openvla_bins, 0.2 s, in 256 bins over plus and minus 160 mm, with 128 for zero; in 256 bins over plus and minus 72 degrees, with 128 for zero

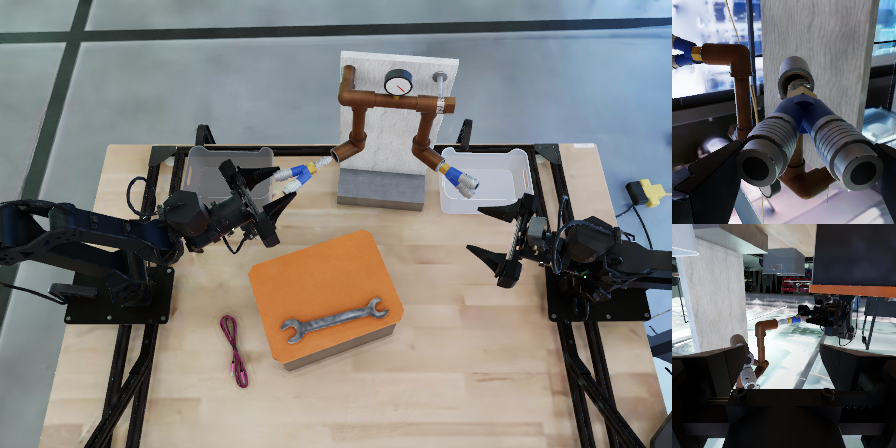R 269 10 931, -93 -29 22, -36 85 -38, 80. L -98 -76 919, 85 -51 16, -53 -78 34, 58. Camera 1032, -1 -43 -90

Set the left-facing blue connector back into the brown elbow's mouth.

128 128 128 128 128 128 255 128 128 128 128 128 128 54
